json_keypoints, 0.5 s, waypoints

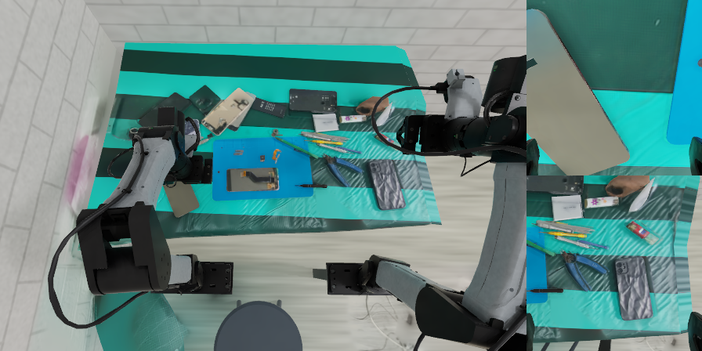R 276 -269 309, 44 2 -90, 1 -100 -2, 98. L 256 247 62, -1 -1 -100, 3 -100 1, 95. Camera 29 49 824, 30 0 -95, 1 -100 1
{"right": {"points": [222.6, -271.5, 416.6, 274.8, -209.8, 310.1, 276.3, -328.0, 307.9]}, "left": {"points": [257.7, 248.2, 182.5, 257.5, 189.9, 62.8, 254.5, 305.0, 62.1]}}

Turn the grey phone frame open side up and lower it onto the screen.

{"right": {"points": [222.5, -271.5, 416.6, 274.7, -209.7, 310.1, 276.3, -327.9, 307.9]}, "left": {"points": [246.7, 294.7, 186.6, 272.1, 241.8, 66.6, 220.0, 347.0, 66.6]}}
